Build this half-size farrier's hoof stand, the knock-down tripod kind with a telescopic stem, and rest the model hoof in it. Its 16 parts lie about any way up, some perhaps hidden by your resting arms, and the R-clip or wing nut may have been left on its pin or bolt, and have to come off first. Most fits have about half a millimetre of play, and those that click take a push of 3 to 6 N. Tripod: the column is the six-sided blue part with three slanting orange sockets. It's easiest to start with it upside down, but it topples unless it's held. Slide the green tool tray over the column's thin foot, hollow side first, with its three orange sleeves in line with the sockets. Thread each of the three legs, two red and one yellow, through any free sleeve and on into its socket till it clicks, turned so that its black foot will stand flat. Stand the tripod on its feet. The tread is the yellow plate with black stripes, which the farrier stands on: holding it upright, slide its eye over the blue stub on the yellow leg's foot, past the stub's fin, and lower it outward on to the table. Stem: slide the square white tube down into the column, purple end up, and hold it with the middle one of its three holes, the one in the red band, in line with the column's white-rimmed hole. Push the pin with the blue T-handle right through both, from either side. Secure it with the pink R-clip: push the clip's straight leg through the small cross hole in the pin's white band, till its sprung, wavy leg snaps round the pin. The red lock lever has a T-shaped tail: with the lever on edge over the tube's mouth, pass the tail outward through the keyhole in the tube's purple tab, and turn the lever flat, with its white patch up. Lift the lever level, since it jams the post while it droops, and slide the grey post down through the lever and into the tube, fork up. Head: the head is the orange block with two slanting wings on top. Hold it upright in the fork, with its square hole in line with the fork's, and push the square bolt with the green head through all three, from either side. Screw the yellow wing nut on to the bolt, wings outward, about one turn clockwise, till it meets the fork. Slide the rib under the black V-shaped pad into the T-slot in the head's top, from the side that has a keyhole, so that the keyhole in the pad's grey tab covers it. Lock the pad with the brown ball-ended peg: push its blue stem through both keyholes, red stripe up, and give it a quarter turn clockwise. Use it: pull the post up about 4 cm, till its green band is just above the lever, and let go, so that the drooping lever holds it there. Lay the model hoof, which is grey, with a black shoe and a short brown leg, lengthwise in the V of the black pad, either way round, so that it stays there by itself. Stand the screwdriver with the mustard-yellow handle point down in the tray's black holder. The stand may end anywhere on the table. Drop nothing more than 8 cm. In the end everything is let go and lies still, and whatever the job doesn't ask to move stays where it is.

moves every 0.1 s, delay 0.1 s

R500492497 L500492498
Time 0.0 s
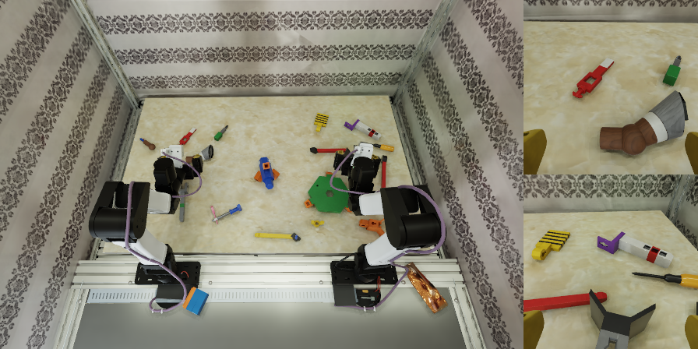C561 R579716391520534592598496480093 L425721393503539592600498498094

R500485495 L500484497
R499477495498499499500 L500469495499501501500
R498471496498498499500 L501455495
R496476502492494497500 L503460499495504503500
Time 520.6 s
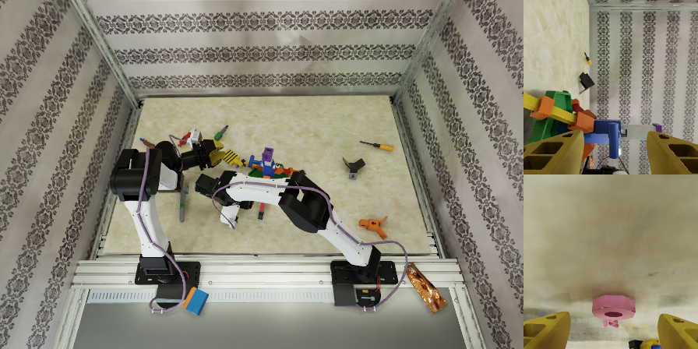C561 R478738361513589544404499529058 L464707390595501532500400501043

R501507502
R501504501
hold
hold
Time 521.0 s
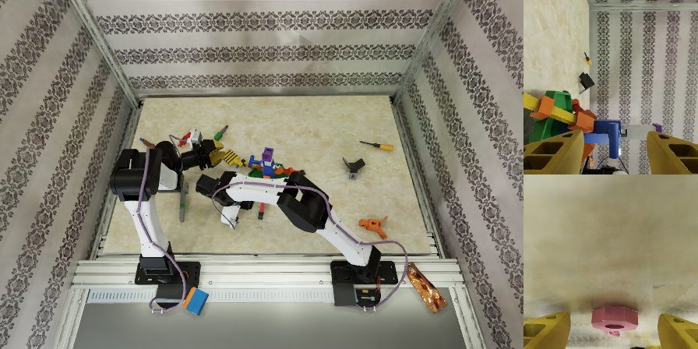C561 R478740361513589544405500530058 L464707390595501532500400501043

hold
R500499500500499500460
R500499500500499500460
R500499500500500500461
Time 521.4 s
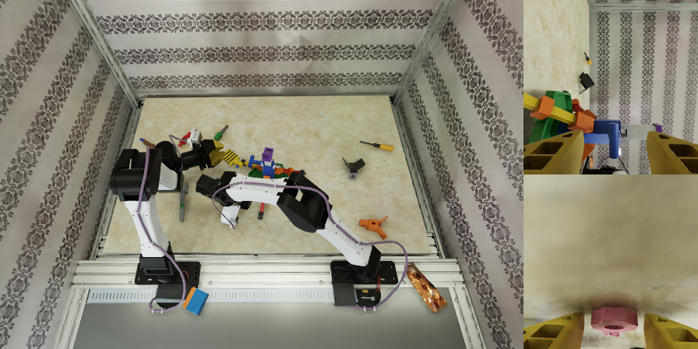C561 R478740361513589544404500529034 L464707390595501532500400501043

R499498500500500500474
R499499500500500500474
R500498500500500500474
R500491500
R500483500
R500476500
R500469500
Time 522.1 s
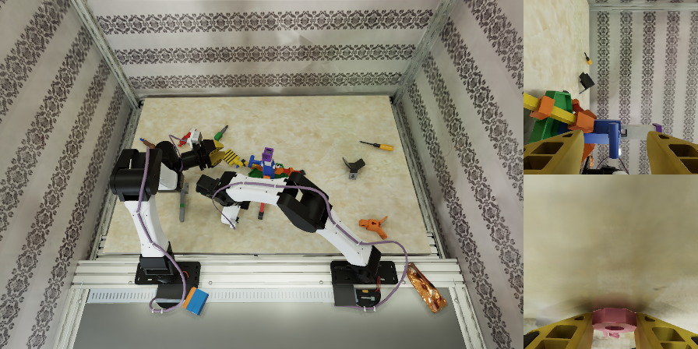C561 R478740361513589544404500529027 L464707390595501532500400501043

R500471500
R501476499
R502480499
R501480499
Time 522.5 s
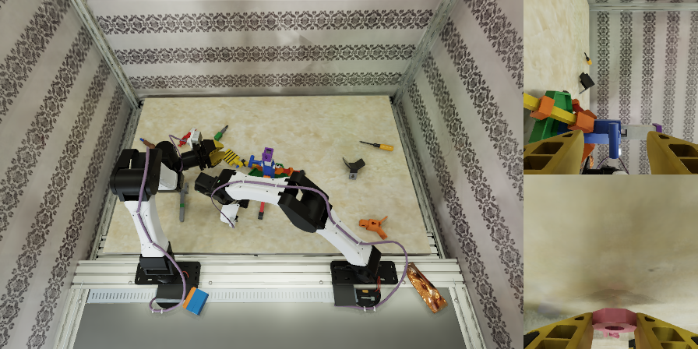C561 R478737361514589543404501529027 L464707390595501532500400501043

R500480500
R499481500
R499483500
R499487501
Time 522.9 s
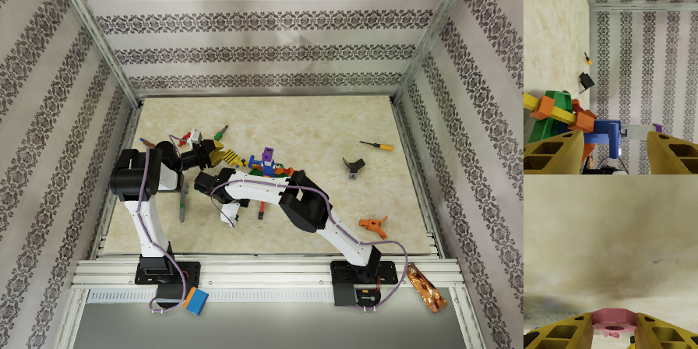C561 R479735361515589543404502529027 L464707390595501532500400501043

R498491501
R498497500
hold
R500503500
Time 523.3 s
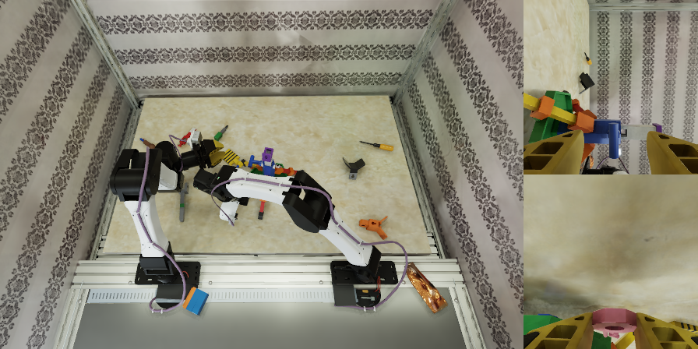C561 R478732361513589544404500529027 L464707390595501532500400501043

R500503500
R500502500
R500503500
R500502500
R500502500
R500502500
R500502500
R500502500
R499498496499502502490
R497493493499503503490
R493480483496508508490
R491466475494512512490
R488449463492517517490
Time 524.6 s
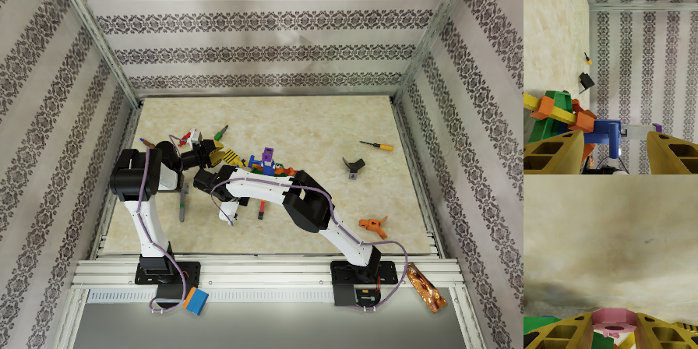C561 R478731360513590542405499532027 L464707390595501532500400501043

R488437453490520519490
R494433446488523519490
R501436443485525517490
R512442443483526514490
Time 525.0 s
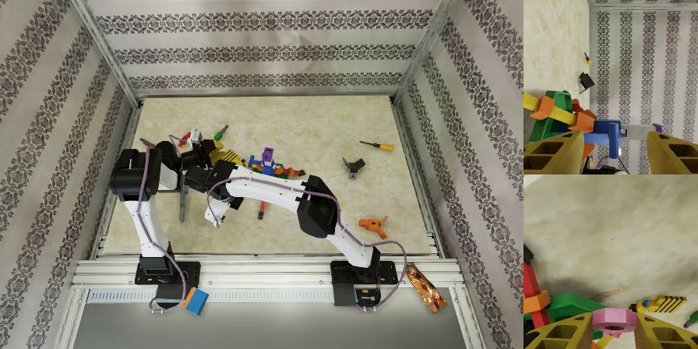C561 R472712349501594535414483548027 L464707390595501532500400501043

R518445444481527513490
R528450453480530512490
R535451462479532512490
R544457477477535512490
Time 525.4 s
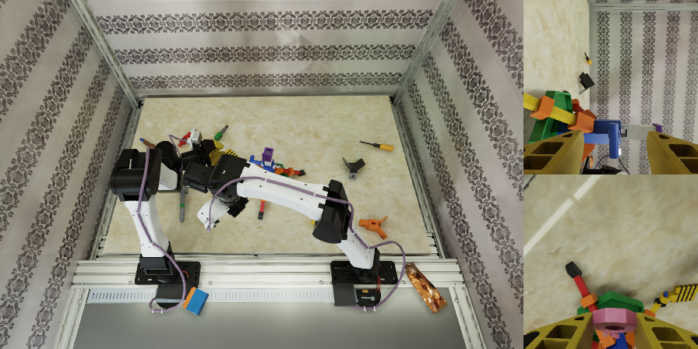C561 R476695335494597521430480569027 L464707390595501532500400501043

R550463486476536512490
R556473493474538511490
R555479492473538511490
R549483484473537513490
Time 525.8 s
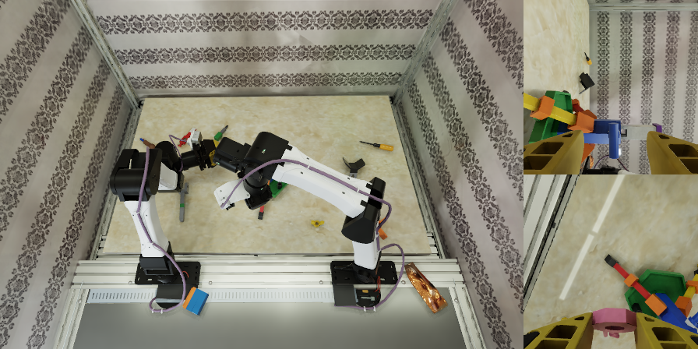C561 R493681333484599506461488591027 L464707390595501532500400501043

R544483480473536514490
R540484476473535515490
R535484475474534516490
R527490479475531517490
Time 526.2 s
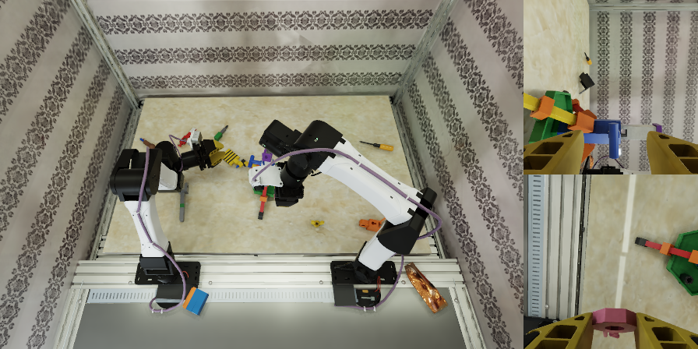C561 R511674329471596494498506600027 L464707390595501532500400501043

R517493484477528519490
R499500504483521521490
R482504523490515524490
R468509547499509527490
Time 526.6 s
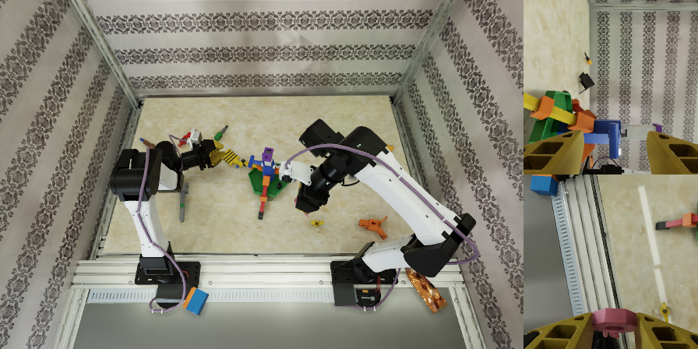C561 R521673325455589487524526594027 L464707390595501532500400501043

R462511562507504528490
R464510571514501529490
R467511576518498529490
R476511576521497527490
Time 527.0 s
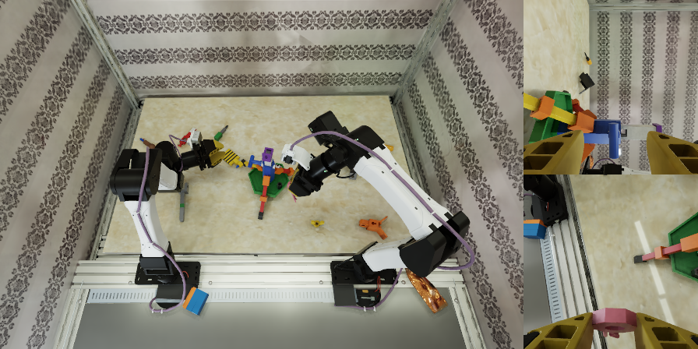C561 R516678341438578495529529591027 L464707390595501532500400501043

R482509575524496526490
R487508570526495524490
R490508565527495523490
R484508552524494519490
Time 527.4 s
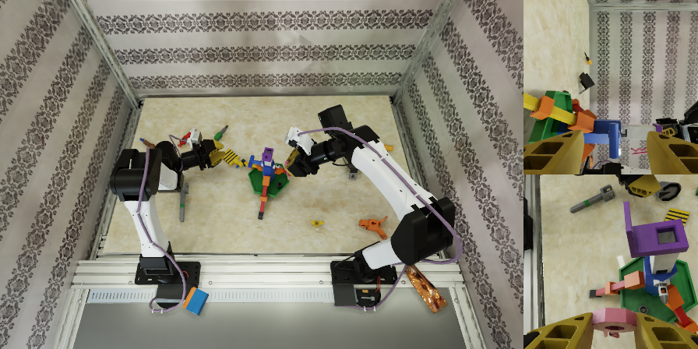C561 R516685362425565510528518594027 L464707390595501532500400501043

R478508542521494516490
R477503528516494512490
R480500519512495510490
R484498511509495508490
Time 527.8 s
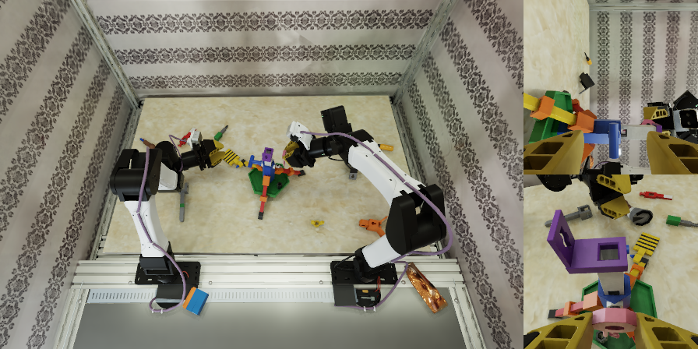C561 R514689373419556518526506596027 L464707390595501532500400501043

R486499506506495506490
R489501504503495505490
R489502503502496505490
R490502503502496505490
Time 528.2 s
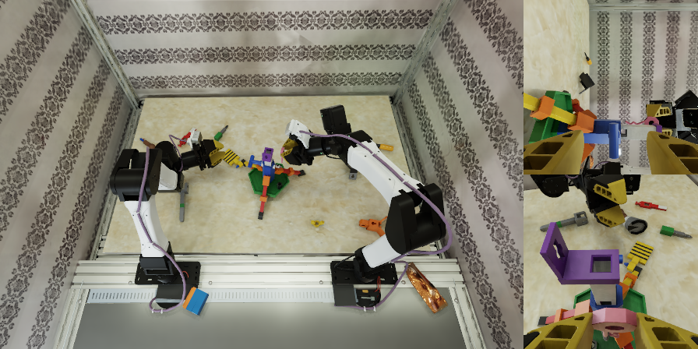C561 R513688374418553520525502597027 L464707390595501532500400501043

R490502503502496504490
R492503502502496504490
R494501501502498503490
R497499501502499502490
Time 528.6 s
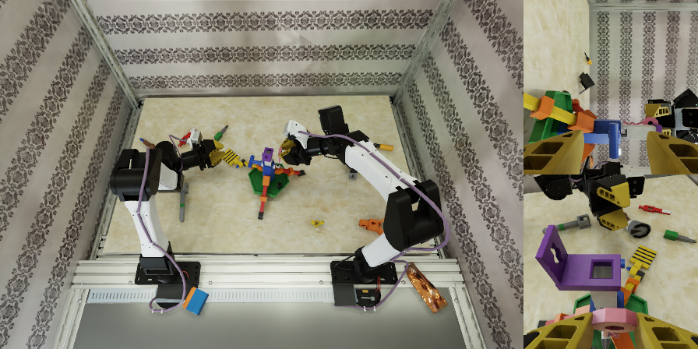C561 R511689374416551518522503597027 L464707390595501532500400501043

R498497501
R499497501
hold
hold
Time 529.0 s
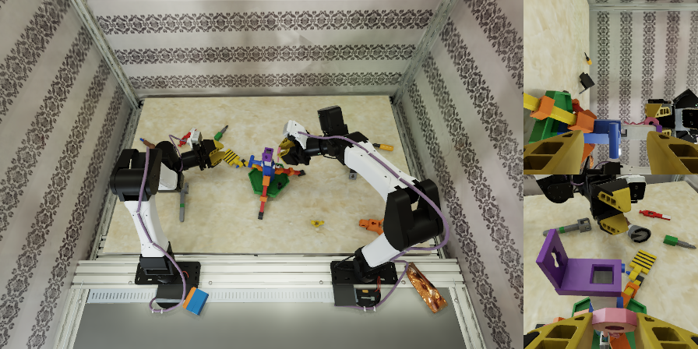C561 R510688375415549518521501598027 L464707390595501532500400501043

hold
R500501500
R499501499
R499503498
R499506498501501499490
R501508499
R502507501
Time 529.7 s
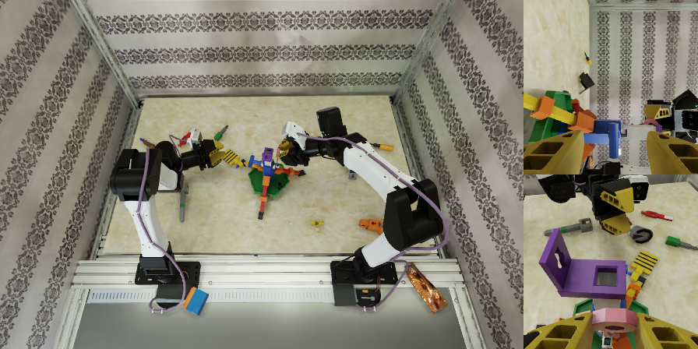C561 R509689374415549517520501598027 L464707390595501532500400501043

R503503503
R503502503
R503502502
R503503502
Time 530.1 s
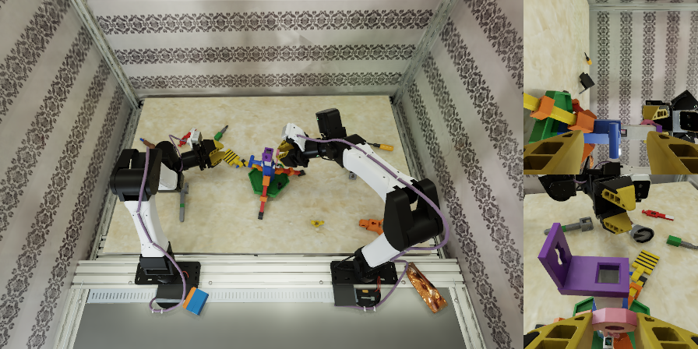C561 R509690374414549517520500598027 L464707390595501532500400501043

R503502502
R503502502
R503502502
R503502502
R503501502
R502500502
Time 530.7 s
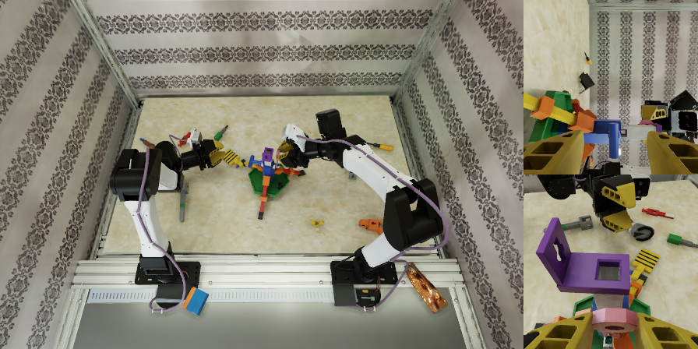C561 R510691374415549518521501598027 L464707390595501532500400501043

R501499501
hold
hold
R501498500
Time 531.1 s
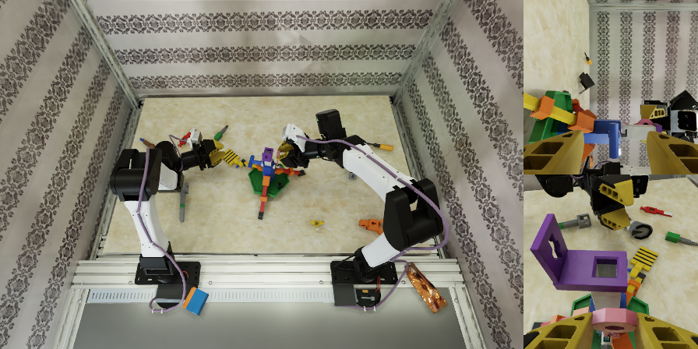C561 R510691374415550518521500598027 L464707390595501532500400501043

R500498500
R500498500
R500498499
R500498500
R500498500
R500499500
R501499500
R502500501
R502501501500501500490
R502501501
R502501501
R502501501
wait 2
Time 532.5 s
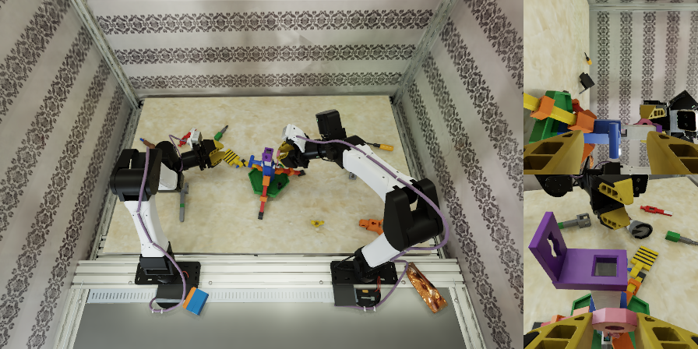C561 R510692374415550519522501598027 L464707390595501532500400501043

hold
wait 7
R500502500
R500503500
R499504500
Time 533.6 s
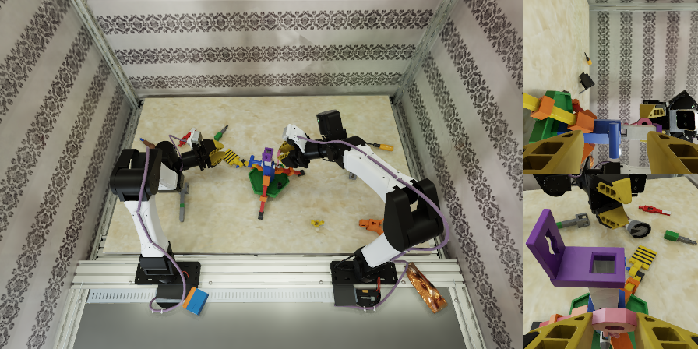C561 R510692374415550519522500597027 L464707390595501532500400501043

R499504500
R499504500
R499504500
R499503501
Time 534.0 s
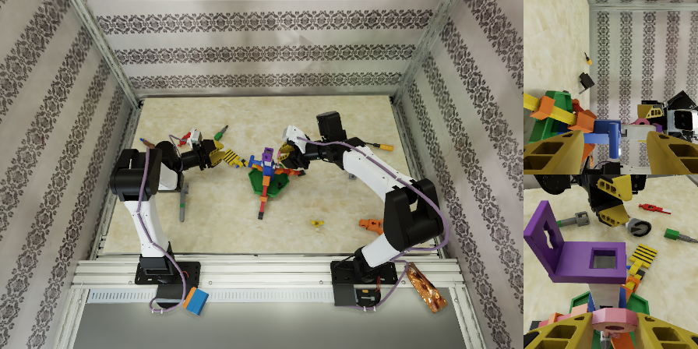C561 R510693374416550519523500597027 L464707390595501532500400501043

R499502501
R499502501
R499502500
R499502500
R499502500
R499502500
R499502500
R499502500
R499502500
R499502500
R500502500
R500502500
R500502500
R499502500
R500503500
R500503500
R500505500
R500507500498500500490
